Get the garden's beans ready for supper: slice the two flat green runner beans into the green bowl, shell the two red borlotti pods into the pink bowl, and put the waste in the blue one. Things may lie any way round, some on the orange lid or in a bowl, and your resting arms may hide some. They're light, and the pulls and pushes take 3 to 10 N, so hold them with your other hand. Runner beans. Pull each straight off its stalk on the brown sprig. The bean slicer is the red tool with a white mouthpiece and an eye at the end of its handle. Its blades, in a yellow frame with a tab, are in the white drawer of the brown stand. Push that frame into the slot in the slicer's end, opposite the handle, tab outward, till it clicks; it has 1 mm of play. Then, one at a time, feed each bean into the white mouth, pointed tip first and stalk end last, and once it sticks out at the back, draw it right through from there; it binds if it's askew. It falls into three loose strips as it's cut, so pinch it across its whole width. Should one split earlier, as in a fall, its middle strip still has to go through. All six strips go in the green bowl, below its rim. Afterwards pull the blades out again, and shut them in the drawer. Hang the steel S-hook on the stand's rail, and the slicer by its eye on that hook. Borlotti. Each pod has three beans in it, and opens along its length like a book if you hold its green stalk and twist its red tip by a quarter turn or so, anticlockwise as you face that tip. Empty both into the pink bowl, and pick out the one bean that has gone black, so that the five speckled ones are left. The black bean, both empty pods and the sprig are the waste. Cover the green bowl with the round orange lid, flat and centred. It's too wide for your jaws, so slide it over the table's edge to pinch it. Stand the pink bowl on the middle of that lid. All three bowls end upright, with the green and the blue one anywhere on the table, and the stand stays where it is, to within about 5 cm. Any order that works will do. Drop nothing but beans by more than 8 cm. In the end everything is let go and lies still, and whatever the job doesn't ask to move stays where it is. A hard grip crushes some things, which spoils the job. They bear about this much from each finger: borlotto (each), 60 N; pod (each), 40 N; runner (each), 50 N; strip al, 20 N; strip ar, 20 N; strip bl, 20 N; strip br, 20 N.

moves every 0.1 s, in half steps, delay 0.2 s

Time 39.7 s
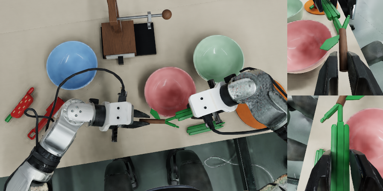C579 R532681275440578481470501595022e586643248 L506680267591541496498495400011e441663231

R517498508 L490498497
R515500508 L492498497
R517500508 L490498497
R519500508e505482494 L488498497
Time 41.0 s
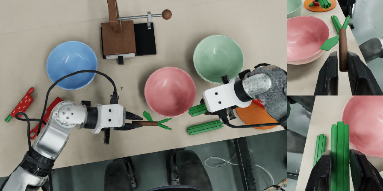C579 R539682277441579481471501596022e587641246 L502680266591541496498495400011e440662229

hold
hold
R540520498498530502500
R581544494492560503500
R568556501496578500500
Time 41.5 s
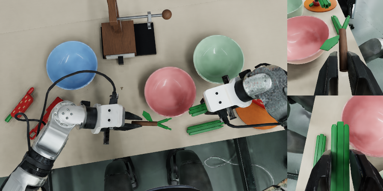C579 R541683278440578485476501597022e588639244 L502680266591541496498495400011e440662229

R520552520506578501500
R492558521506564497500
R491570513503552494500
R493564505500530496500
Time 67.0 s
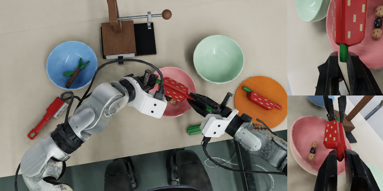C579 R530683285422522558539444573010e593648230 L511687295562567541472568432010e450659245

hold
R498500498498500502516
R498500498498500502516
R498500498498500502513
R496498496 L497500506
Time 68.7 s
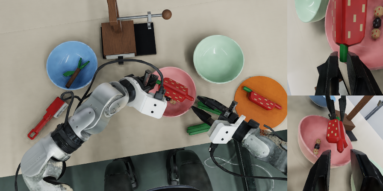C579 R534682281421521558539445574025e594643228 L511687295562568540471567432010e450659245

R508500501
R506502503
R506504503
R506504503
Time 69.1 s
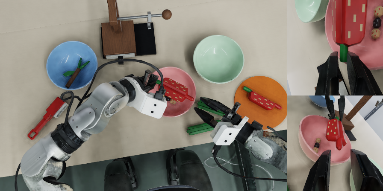C579 R535681281421521558540445574025e594642227 L511687295562568540471567432010e450659245

R506504503
R504504500
hold
hold
hold
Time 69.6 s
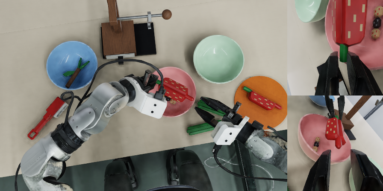C579 R535681281422521558540445573025e594643227 L511687295562568540471567432010e449659245

hold
R501496512501508506509 L484478502502498500491
R499492526501516512509 L465454505504494500491
R498488536502524518515 L421452510508488503491
R496486540502526518510 L388462515512484505491
R494484538500524520514 L366472517513482511491
R494484538500522520510 L367472519515482516491
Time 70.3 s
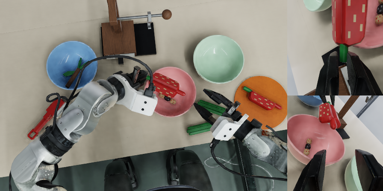C579 R536680286428514568552447567043e593646227 L498681297556567548474569433010e444655241

R496484538500522520513 L365474523514482525491
R498482540500522520508 L361480524513480533491
R502480544498524522500 L355486528511478547491
R505476549495524526500 L350486531511476555491
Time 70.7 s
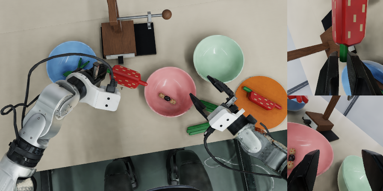C579 R535678293437507577567454559059e592652228 L475677301541570559472571435010e438649234

R509474553495524528500 L348488531510476561491
R512470558495524528500 L344494529508474563491
R508478539496516518500 L392500515504482543491
R504486519499508510500 L441502504500490522491
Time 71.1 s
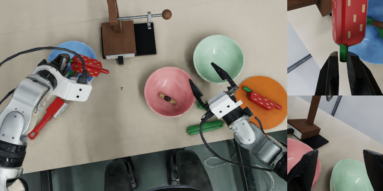C579 R536674301448500585580467550059e590656230 L450674307509573567458564436010e436645232

R499492506 L478502498497496508491
R498488504 L486500499
R498490504 L488500499
R496488502 L490502497
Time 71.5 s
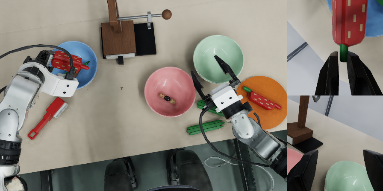C579 R537674303451501587583471547059e589657231 L444674308501573568454561435010e436644233

R496490502 L494500497
R496492502 L496500500
R496494500
hold
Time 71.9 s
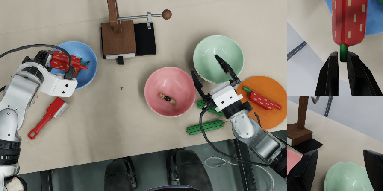C579 R537673304451499587584471547059e589658232 L444675307500574567454560434010e436644233

hold
hold
L498518500
L498532500
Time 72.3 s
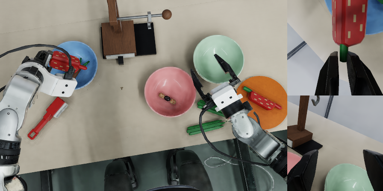C579 R537673304451499587584471547059e589658232 L443675307499574567454559434010e436644232

L500534500
L504530500502500498491
L504528500
L504528500
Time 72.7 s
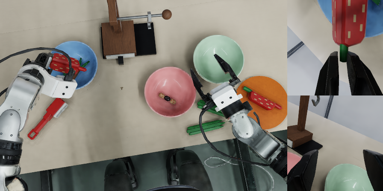C579 R537673304451499587584471547059e589658232 L442679307499574567455560434010e436645232

L506522501
L506520501
L504522500
L506522501
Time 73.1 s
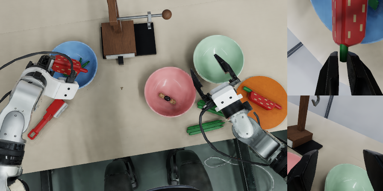C579 R537673304451499587584471547059e589658232 L442683307498573568455560434010e436647232

L502520498
L502514498500500500515
L502508500500500500515
L504506500500502498512
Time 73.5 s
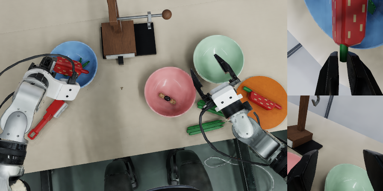C579 R537673304451499587584471547059e589658232 L442686307499573568455560434012e436648232

L506506499
L506506499
L506506499
L504504498
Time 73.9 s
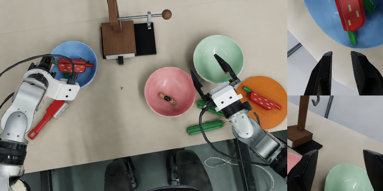C579 R537673304451499587584471547059e589658232 L442686307499573568455561435023e436648231

L504502498
hold
hold
hold
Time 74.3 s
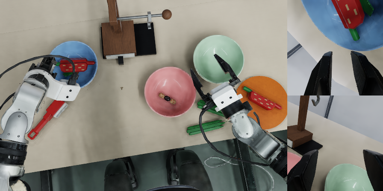C579 R537673304451499587584471547059e589657232 L443686307499573568454560435023e436648231

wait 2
R502498504496496498500 L501470492
R503498508492490497500 L504440484
R507496513488486497500 L550446479490516501500
R510494517488486497500 L599470478482532500500
R510494517490486497500 L639508476472546501500
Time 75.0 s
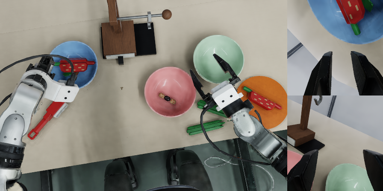C579 R536673304446503584581472552059e590656232 L444679305500574567453559435023e436646232

R508494517490486497500 L649528473468550503500
R511494515492486497500 L652536469463550508500
R511494515492486497500 L648534466461546512500
R511494515492486499500 L646530462458544518500
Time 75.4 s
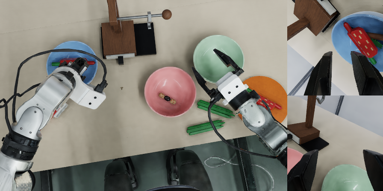C579 R537672306438509578575474562059e590653234 L470681302517584552434548442023e442647240

R511490515494484499500 L641526458453540524500
R513492515494484499500 L637522453451536529500
R513492515494484499500 L635518451448534533500e640456570
R511490513498492502500 L617528457452530533500e644454548
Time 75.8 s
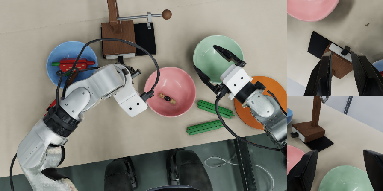C579 R538672307430513571567478571059e590652236 L498683295518595524415527454023e458647254

R509492509 L598540462456524534500
R506494505 L551564475472512521500
R506494505 L511572493487502511500
R506494505 L487548505497498506500
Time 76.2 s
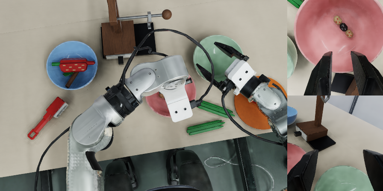C579 R538672308427514567564479574059e590652237 L519688288503600498405503468023e480643261

R506494505 L493522505501500506500
R504496504 L494504503
R502496504 L496502502
R502498502
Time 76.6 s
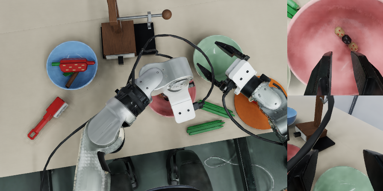C579 R539671309428513568565479573059e590652237 L517694288503600495406501465023e484645261

L496502504
L498500502
hold
hold
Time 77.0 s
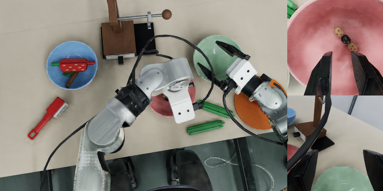C579 R539671309428513568565479573059e590652237 L517695288502600496406500465023e484645261

hold
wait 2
L498498498498488498500
L498498498496474496500
L496500496492464495500
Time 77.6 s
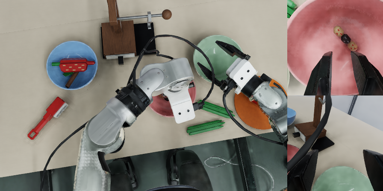C579 R539671309428513568565479573059e590652237 L517694288501600497407500465023e484645261

L499500492491462493500
L501498492489460491500e482490502
L501498492491460491500e482484502
L499502490491460493500
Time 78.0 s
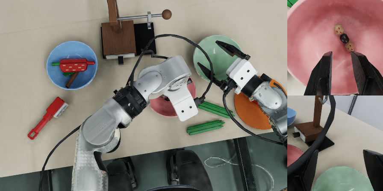C579 R539671309428513568565479573059e590652237 L517694287505600494416501446023e481646261

L499504488489462493500
L501500492491462493500
L501500492489460493500
L503498494493472493500e492490501
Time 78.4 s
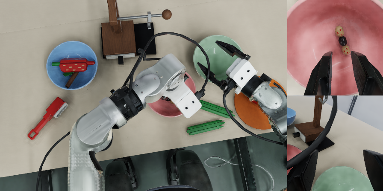C579 R539671309428513568565479573059e590652237 L517694286509599491430500428023e479644261

L502500496496486496500e494488501
hold
hold
hold
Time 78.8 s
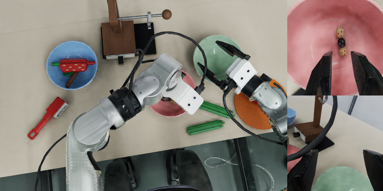C579 R539671309428513568565479573059e590652237 L517694285511599490439499421023e478643261

hold
hold
hold
L502512500
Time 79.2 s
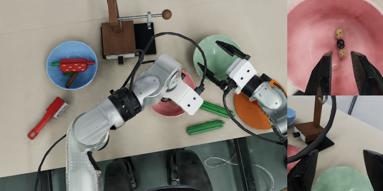C579 R539671309428513568565479573059e590652237 L517694285512599490439499421023e478643261

L502526500
L502538498
L502542498
L502534498
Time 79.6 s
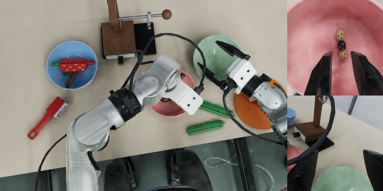C579 R539671309428513568565479573059e590652237 L518697285513599489440499420023e478644261

L500528500
L500518500
L500512498e504494500
L500506498500502502492e504492500
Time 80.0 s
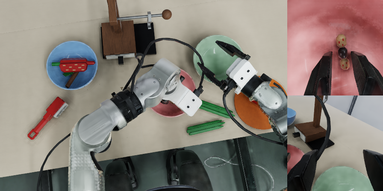C579 R539671309428513568565479573059e590652237 L518701285513599489440499420023e479646261

L500504496498502500492
L498504498498502500487
L500502498500502500489
L498502498500500500491
